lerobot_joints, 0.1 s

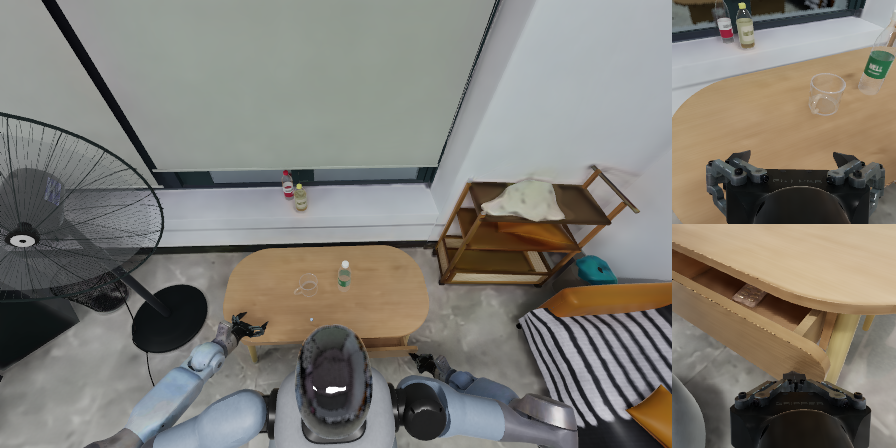R joints -102 13 7 96 48 17 -5, 263 -365 -71, 57 40 -72, 57 -82 0, 0. L joints -41 21 103 -130 -65 16 -1, 377 303 160, 70 -32 -64, -42 -91 0, 103. Camera -84 5 1325, 63 -3 -77, -4 -100 1
{"right_j1.pos": -102.1, "right_j2.pos": 13.4, "right_j3.pos": 7.4, "right_j4.pos": 96.2, "right_j5.pos": 47.9, "right_j6.pos": 17.2, "right_j7.pos": -5.0, "right_grip.pos": 0, "left_j1.pos": -40.8, "left_j2.pos": 21.0, "left_j3.pos": 103.0, "left_j4.pos": -129.5, "left_j5.pos": -64.9, "left_j6.pos": 16.0, "left_j7.pos": -1.0, "left_grip.pos": 99}

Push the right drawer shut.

{"right_j1.pos": -99.1, "right_j2.pos": 16.4, "right_j3.pos": 10.2, "right_j4.pos": 95.1, "right_j5.pos": 47.1, "right_j6.pos": 13.3, "right_j7.pos": -7.8, "right_grip.pos": 0, "left_j1.pos": -40.8, "left_j2.pos": 21.0, "left_j3.pos": 103.0, "left_j4.pos": -129.5, "left_j5.pos": -64.9, "left_j6.pos": 16.0, "left_j7.pos": -1.0, "left_grip.pos": 100}
